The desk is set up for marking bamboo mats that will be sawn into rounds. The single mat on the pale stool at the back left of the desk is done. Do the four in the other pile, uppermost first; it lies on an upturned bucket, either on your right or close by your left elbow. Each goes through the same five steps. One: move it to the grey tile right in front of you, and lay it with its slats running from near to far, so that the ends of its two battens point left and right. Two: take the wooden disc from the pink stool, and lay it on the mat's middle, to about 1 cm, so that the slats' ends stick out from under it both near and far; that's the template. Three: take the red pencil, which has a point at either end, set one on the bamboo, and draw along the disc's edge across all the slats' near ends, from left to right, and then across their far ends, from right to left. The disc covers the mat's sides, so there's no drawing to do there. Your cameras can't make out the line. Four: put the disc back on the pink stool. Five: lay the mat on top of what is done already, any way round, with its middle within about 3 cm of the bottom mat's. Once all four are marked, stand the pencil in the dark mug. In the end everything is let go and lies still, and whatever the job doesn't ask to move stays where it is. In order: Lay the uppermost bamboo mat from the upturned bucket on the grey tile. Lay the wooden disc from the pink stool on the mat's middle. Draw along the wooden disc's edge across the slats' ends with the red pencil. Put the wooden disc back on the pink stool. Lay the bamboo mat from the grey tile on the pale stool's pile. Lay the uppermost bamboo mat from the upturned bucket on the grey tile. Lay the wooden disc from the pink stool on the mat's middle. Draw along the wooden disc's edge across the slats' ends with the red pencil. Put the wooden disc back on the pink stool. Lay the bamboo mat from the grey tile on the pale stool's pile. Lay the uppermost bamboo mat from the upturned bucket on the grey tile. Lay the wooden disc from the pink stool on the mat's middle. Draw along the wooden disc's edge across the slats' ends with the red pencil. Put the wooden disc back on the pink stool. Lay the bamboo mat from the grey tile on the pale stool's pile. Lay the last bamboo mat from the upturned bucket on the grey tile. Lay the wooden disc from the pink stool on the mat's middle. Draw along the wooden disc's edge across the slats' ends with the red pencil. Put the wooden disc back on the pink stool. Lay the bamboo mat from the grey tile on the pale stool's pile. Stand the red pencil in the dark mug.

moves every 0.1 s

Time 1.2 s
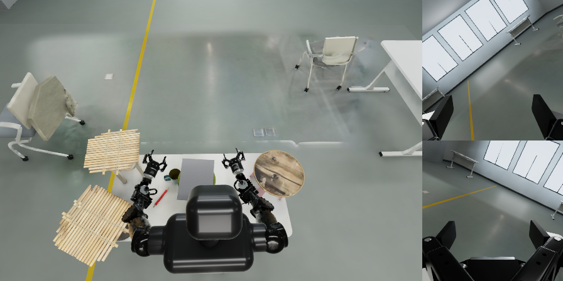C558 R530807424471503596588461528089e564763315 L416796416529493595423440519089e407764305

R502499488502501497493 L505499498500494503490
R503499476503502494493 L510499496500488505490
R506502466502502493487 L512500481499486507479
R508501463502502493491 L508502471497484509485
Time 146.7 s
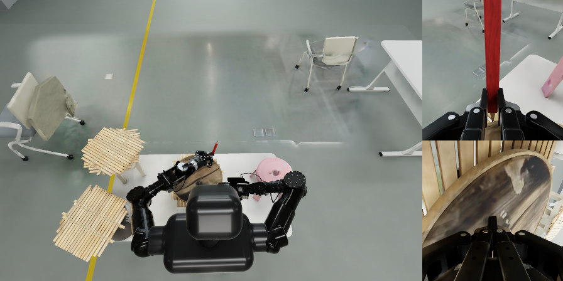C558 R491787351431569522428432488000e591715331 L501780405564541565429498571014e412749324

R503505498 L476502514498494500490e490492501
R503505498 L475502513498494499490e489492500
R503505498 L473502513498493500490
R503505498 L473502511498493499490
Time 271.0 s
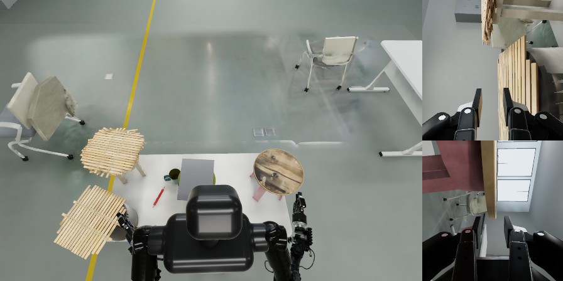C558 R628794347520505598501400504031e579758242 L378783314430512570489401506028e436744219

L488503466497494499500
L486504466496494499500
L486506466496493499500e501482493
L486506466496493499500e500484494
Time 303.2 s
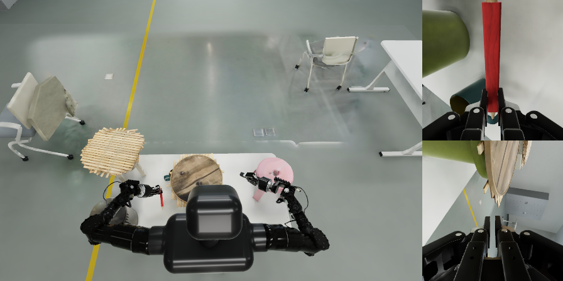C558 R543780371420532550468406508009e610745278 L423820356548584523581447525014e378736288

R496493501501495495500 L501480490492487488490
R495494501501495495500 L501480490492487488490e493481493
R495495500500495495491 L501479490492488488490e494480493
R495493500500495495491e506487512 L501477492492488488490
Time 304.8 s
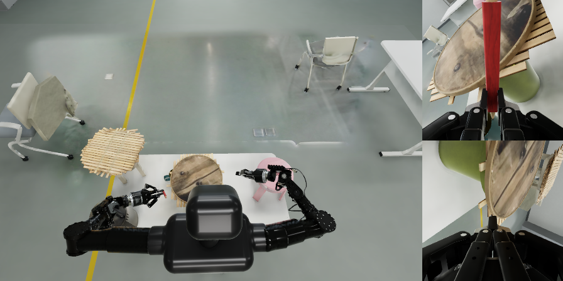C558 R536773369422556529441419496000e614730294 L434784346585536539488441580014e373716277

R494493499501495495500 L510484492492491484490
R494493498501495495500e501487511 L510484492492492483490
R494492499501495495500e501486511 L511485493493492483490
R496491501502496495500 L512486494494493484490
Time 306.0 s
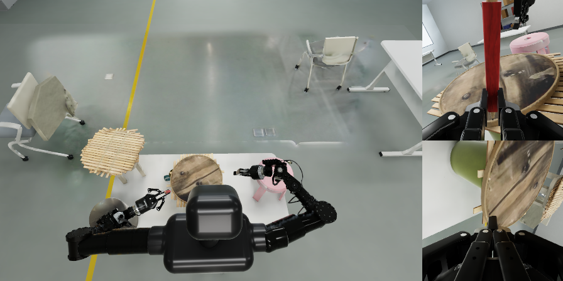C558 R532769368428566521431429487000e613723302 L443773343585503553450469581014e374722273

R496496499500497497500 L504508498498498495490
R497497500 L502504500499499497490
R498497501e500493502 L501502499
Re501494500
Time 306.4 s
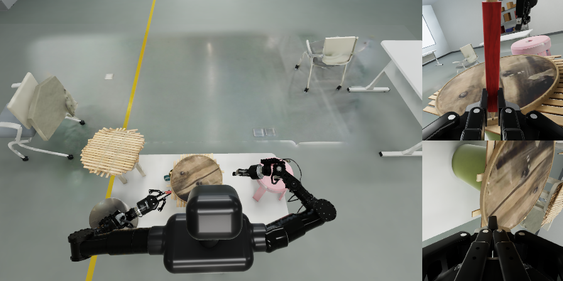C558 R531769367429568518430430486000e613721303 L444775343584500554448471581014e374725273

R501497503
hold
hold
hold
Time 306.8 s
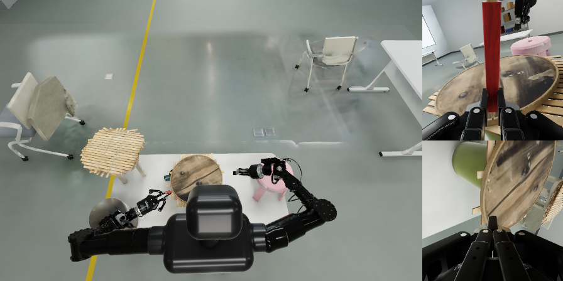C558 R531769367429568519430430486000e613721303 L444775342584500554448472581014e374725273

hold
hold
hold
hold
R490503503500499500500
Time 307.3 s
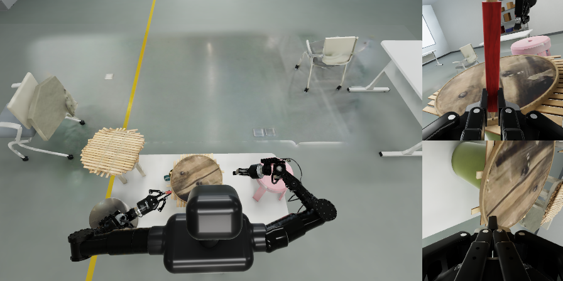C558 R531769368429568519430430485000e612721305 L444775342584500554448472581014e374725273

R480506506500497500500
R469507508500495500500
R465507509500494500500e483505530
R463506509500494500500e481500531
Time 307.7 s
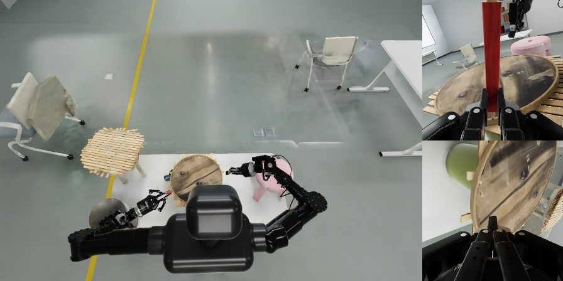C558 R520773370429569514430431482000e607725313 L444775342584500554448472581014e374725273

R465503511502494500500 Le501504493
R464505510501494500500 Le501505492
R464508508500494499500 L500502499
R463507508500494499500e473497528 L500501501
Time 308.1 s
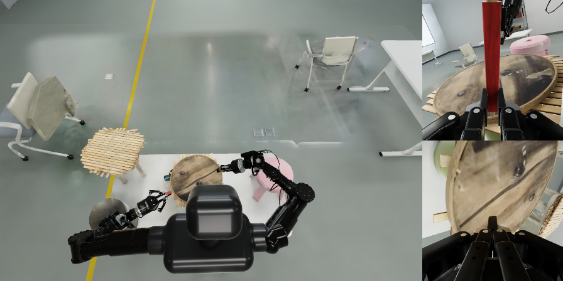C558 R509776374429570510430432477000e599727323 L444775342584501554448472581014e374726271

R463507507500494500500e472493527 L499501502
R464504511501494500500 L499504501
R466505509500494500500 L500504501e503511490
R476504503500496500500 Le503510489
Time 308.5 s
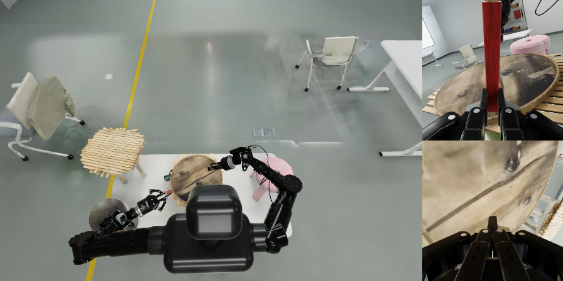C558 R496779378429570505431433472000e587726332 L445776343585500553449471581014e375728271

R481507501500497500500 L499504499
R484511503500497499500e483497510 L498504499
R483511502e483495510 L498503501
R489502503 L499502500
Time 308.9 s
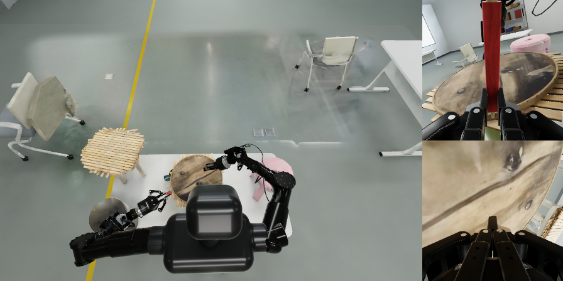C558 R490783379430571502432434470000e581726335 L444777343584500554448472581014e375730269

R495504500 L499502500e503509490
R499509500 L499503501e504510489
R500511499 L498505500
R500509499e499497501 L498503500
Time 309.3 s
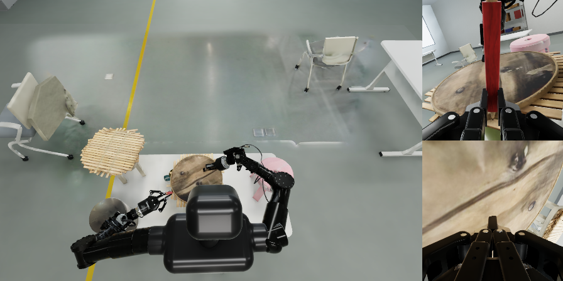C558 R489786379430571502432434469000e580727335 L445778343584500554449472581014e376733267

R501508499e499495502 L498503501
R501505501 L498504500
R502505502 L498504500
R502506500 L498503500
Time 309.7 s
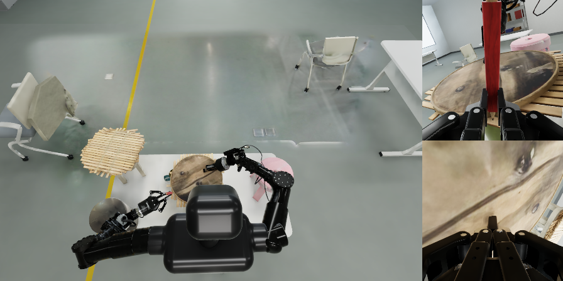C558 R489787379429571502432433469000e580726336 L445779343584500554448472581014e376734267

R502505499 L498503500e503506493
R502505499 L498503500e503505493
R502505499 L498503500
R502505499 L498503500
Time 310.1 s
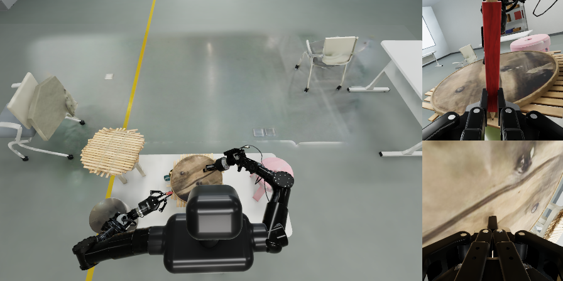C558 R489787379429570502433433469000e580726336 L445779343584499554448472581014e377735266

R502505499 L497503500
R502505499 L497503500
R502505499 L498502500
R502505499 L499502500
